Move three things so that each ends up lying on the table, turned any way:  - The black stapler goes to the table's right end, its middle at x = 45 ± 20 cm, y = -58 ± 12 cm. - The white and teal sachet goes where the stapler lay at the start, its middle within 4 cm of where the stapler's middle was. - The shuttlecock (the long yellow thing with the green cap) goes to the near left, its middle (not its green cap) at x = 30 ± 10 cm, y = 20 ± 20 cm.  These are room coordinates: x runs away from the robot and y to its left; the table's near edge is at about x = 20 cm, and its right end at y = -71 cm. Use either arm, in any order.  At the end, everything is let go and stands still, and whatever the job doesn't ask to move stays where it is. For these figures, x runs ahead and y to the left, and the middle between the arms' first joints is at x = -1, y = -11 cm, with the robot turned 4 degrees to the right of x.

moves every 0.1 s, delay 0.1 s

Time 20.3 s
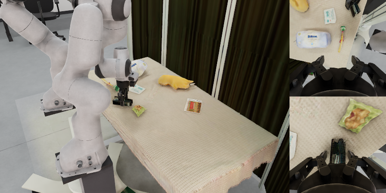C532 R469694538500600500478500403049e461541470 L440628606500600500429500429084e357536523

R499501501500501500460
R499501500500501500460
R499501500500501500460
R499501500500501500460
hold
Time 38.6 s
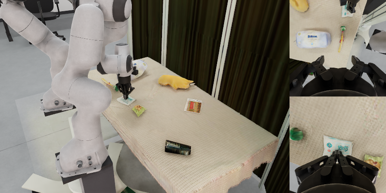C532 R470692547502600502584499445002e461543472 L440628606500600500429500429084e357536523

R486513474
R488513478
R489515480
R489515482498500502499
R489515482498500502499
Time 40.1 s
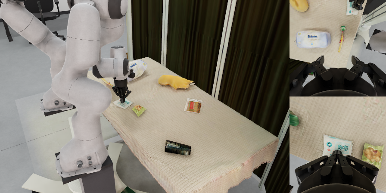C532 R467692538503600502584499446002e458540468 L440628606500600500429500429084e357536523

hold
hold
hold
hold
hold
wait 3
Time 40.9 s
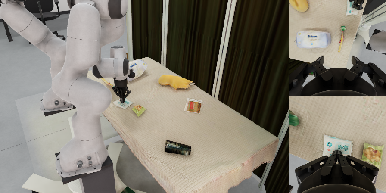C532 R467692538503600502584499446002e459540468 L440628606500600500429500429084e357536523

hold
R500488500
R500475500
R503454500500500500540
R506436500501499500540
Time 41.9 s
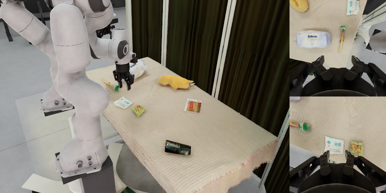C532 R472665537505600500583496444060e445532450 L440628606500600500429500429084e357536523

R499486499502498502525
R497496501502498503513
R496500502502498503500
R496499503502498504500
R496499504502498503500
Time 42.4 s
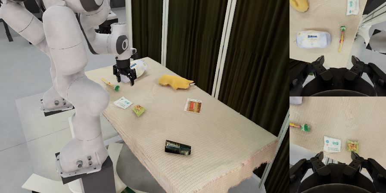C532 R473662536505600500583496444085e441531445 L440628606500600500429500429084e357536523

R497498504502498503500
R499498504502498502500
R499498503
R501498503
R500498502
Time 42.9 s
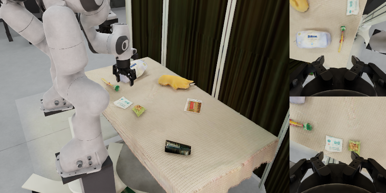C532 R472662537502600501584499446085e441531445 L440628606500600500429500429084e357536523

R500499502
R499499501
hold
hold
hold
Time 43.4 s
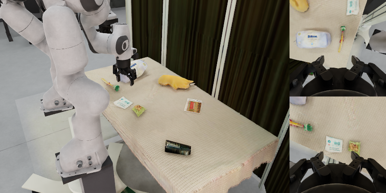C532 R472662537502600502584499446085e441531445 L440628606500600500429500429084e357536523

hold
hold
hold
hold
hold
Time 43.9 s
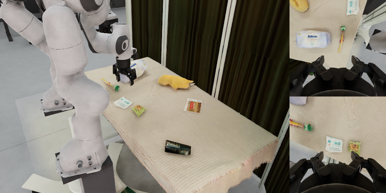C532 R472662537502600502584499446085e441531445 L440628606500600500429500429084e357536523

hold
hold
hold
hold
hold
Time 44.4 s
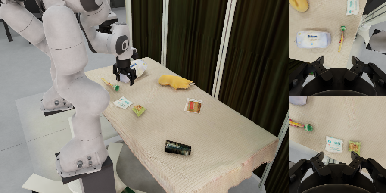C532 R472662537502600502584499446085e441531445 L440628606500600500429500429084e357536523

hold
hold
hold
hold
hold
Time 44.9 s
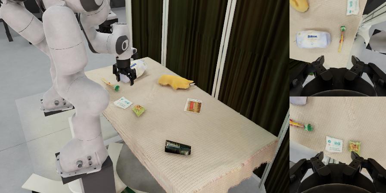C532 R472662537502600502584499446085e441531445 L440628606500600500429500429084e357536523

done
